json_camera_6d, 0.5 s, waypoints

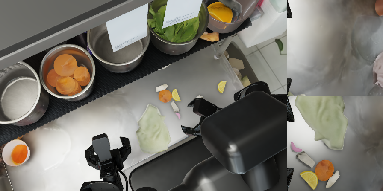R 156 80 1227, -57 1 82, 33 -92 23, 79. L -133 160 1158, -17 -39 91, 96 -27 6, 94. Camera 1273, 0 -24 -97
{"right": {"position": [0.156, 0.080, 1.227], "rotation": [-0.753, -0.402, -0.521, 0.327, -0.916, 0.234], "gripper": 0.079}, "left": {"position": [-0.133, 0.160, 1.158], "rotation": [-0.223, -0.882, -0.415, 0.961, -0.271, 0.060], "gripper": 0.094}}

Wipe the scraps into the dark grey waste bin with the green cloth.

{"right": {"position": [0.096, 0.100, 1.222], "rotation": [-0.767, -0.306, -0.565, 0.204, -0.950, 0.238], "gripper": 0.080}, "left": {"position": [-0.143, 0.164, 1.157], "rotation": [-0.222, -0.883, -0.413, 0.960, -0.273, 0.066], "gripper": 0.094}}
